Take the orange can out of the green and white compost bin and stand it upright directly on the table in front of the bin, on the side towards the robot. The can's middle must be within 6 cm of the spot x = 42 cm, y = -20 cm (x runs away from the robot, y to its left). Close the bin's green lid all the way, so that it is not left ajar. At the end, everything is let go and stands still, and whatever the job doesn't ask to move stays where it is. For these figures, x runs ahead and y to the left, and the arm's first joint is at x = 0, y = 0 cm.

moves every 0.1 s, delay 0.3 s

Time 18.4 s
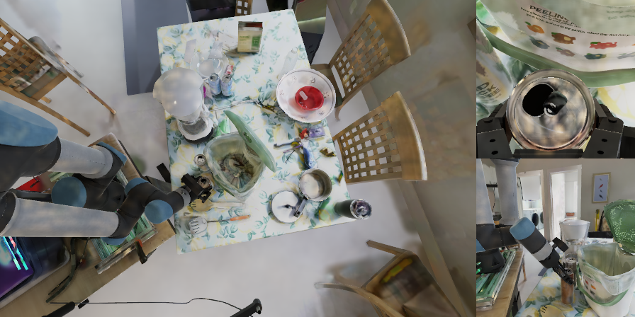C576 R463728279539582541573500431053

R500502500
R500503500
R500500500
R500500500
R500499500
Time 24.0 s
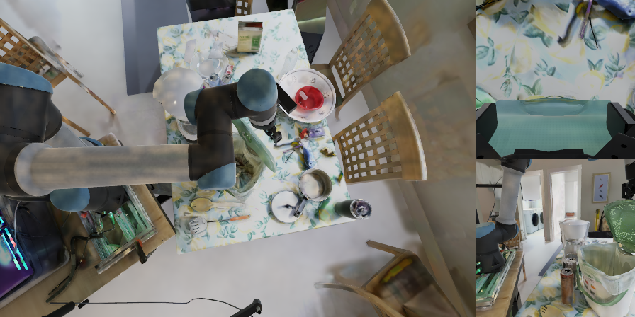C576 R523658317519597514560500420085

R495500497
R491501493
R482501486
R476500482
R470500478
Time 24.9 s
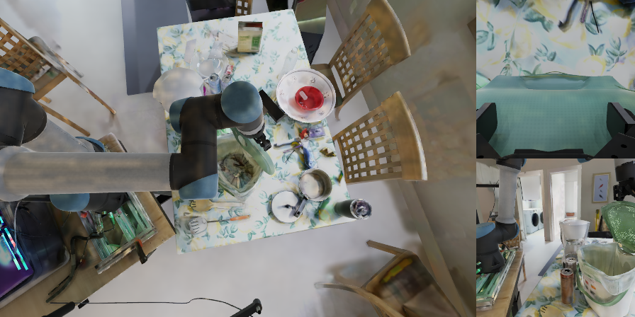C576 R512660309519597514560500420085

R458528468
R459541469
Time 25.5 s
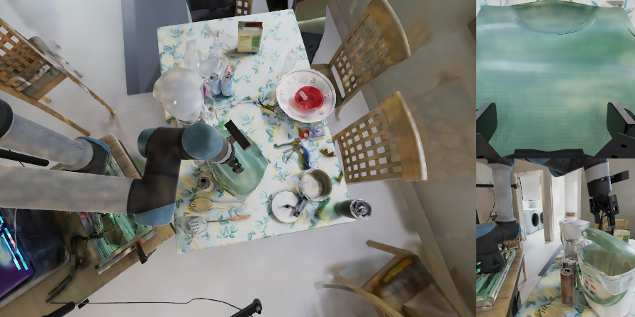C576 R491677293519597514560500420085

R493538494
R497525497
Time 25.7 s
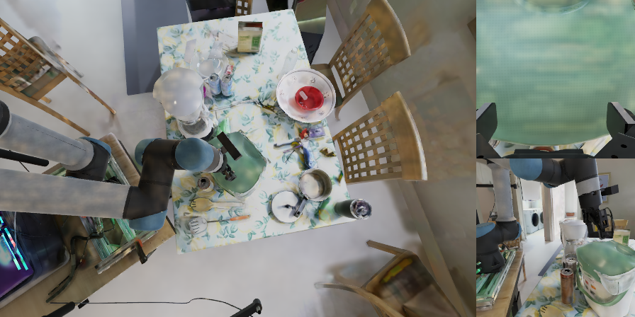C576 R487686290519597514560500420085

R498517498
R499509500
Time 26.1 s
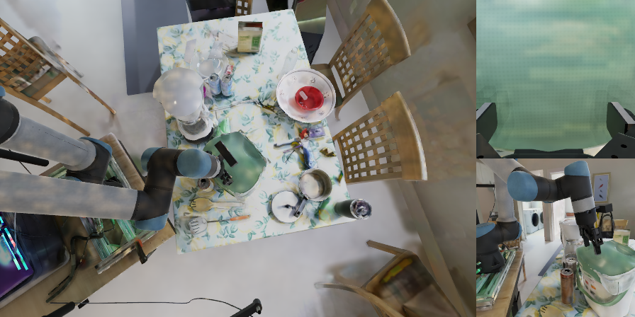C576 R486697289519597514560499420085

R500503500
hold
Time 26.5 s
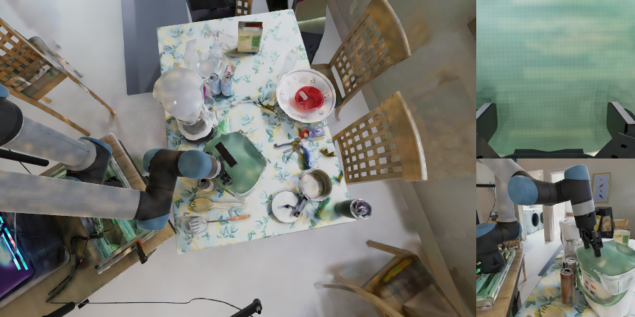C576 R486699289519597514560499420085

R499496500
R499491500
R499478500
R499468499
R490460492
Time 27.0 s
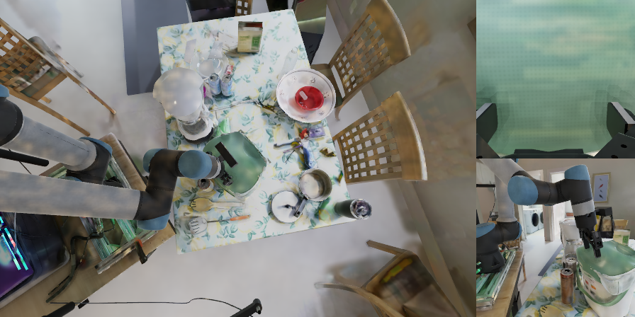C576 R485698289519597514560500420085

R481460486
R468462477
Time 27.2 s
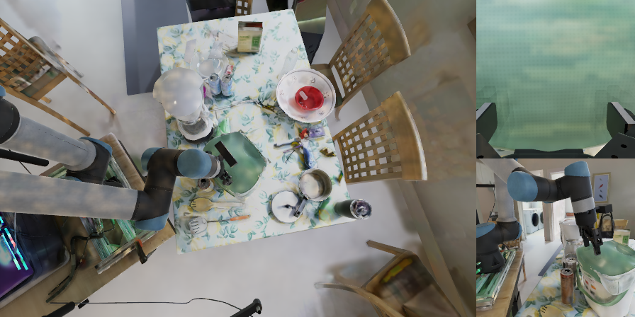C576 R485693289519597514560500420085

R462466473
R463472474
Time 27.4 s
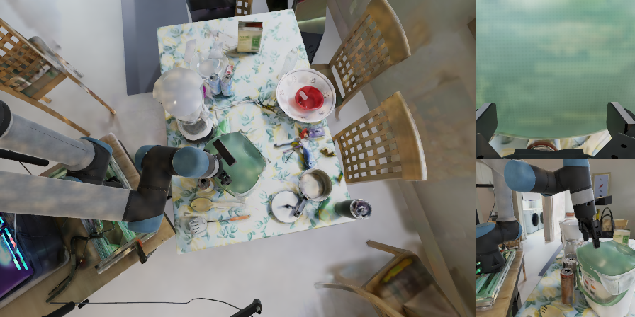C576 R482686286519597514560500420085

R468477478
R479485486
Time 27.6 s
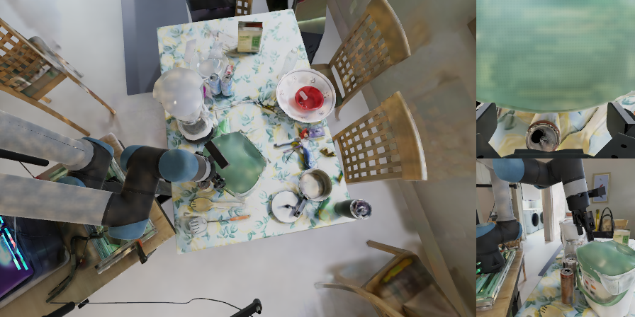C576 R475680282519597514560500420085

R485490490
R494495496
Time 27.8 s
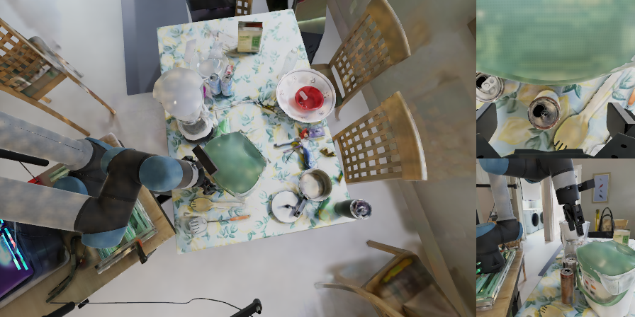C576 R470676278519597514560500420085

R496497498
hold
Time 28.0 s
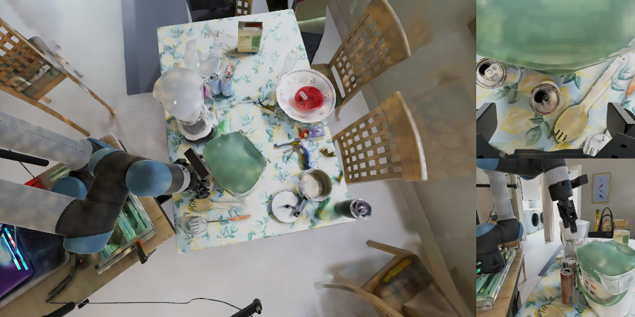C576 R467674276519597514560500420085

hold
hold
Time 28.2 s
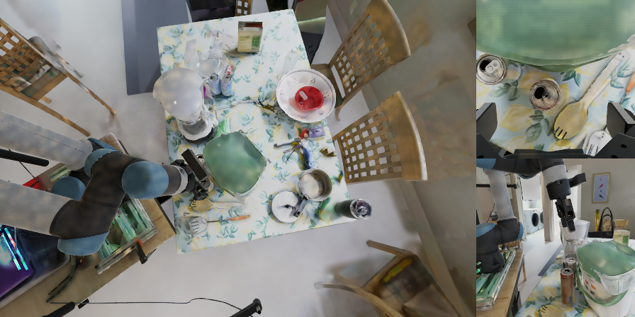C576 R466674275519597514560500420085

hold
hold
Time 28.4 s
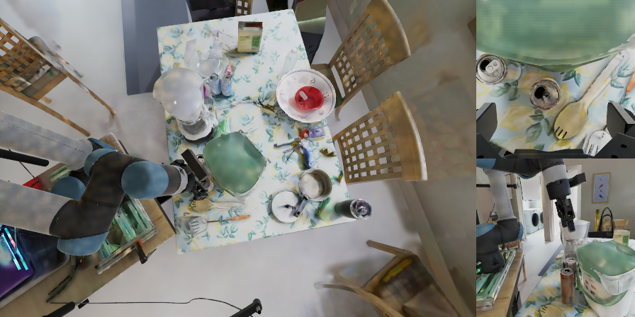C576 R466674275519597514560500420085

hold
hold
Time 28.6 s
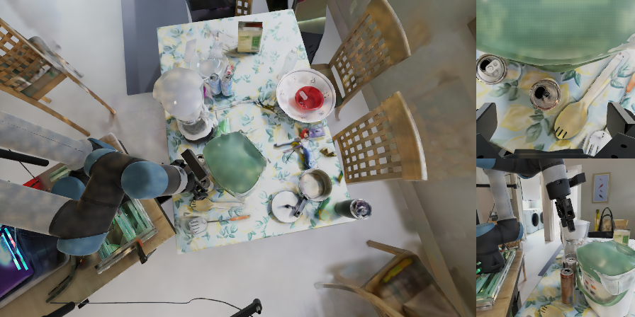C576 R466673275519597514560500420085

hold
hold
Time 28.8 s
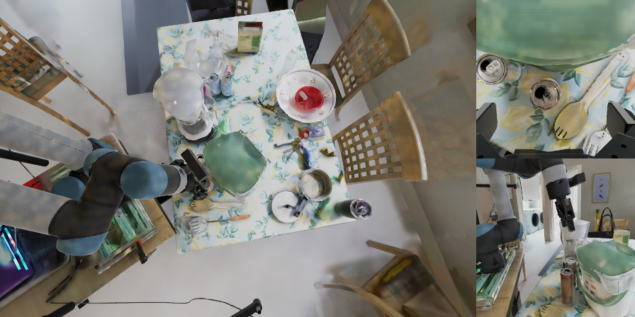C576 R466673275519597514560500420085

hold
hold
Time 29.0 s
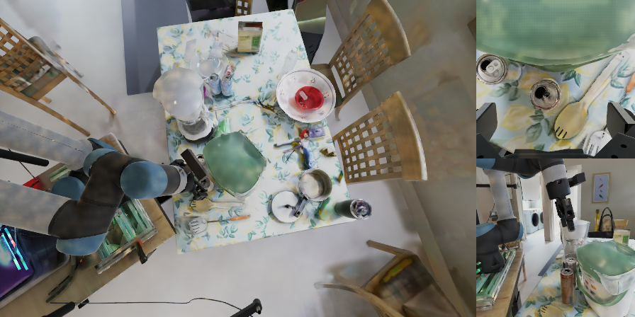C576 R466673275519597514560500420085

hold
hold
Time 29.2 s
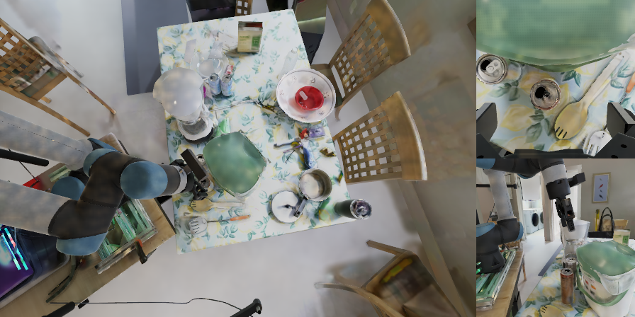C576 R466673275519597514560500420085

hold
hold
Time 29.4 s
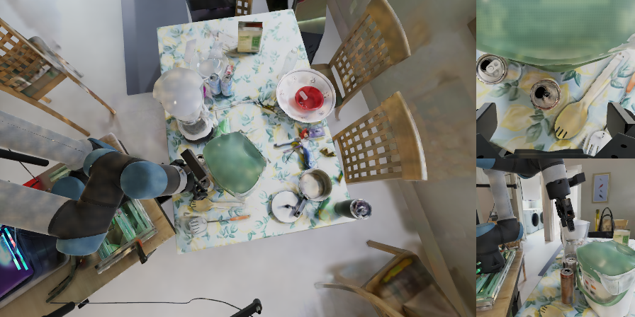C576 R466673275519597514560500420085

done
